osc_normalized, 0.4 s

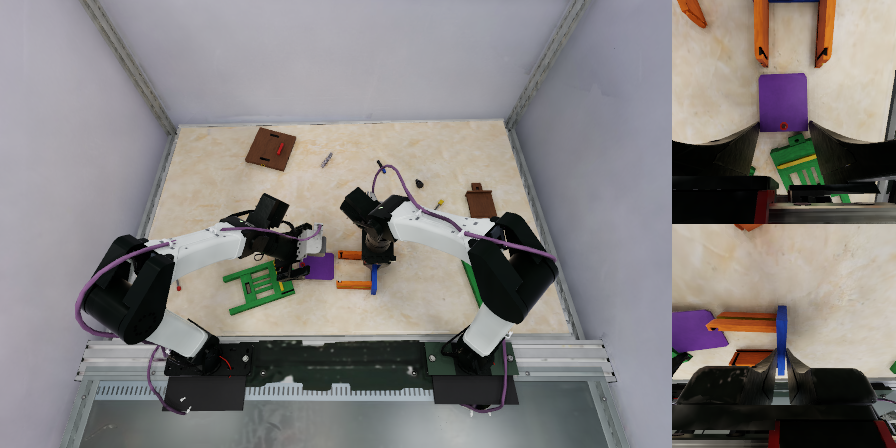R 223 -95 48, 18 0 -98, -5 -100 -1, 13. L 234 89 34, 2 -65 -76, -100 1 -3, 77. Camera -108 -19 862, 48 3 -88, 0 -100 -3

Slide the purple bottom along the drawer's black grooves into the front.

[-0.004, 0.005, 0.003, -0.015, 0.003, 0.178, 1.00, -0.004, 0.000, 0.020, 0.003, 0.004, -0.004, -0.49]
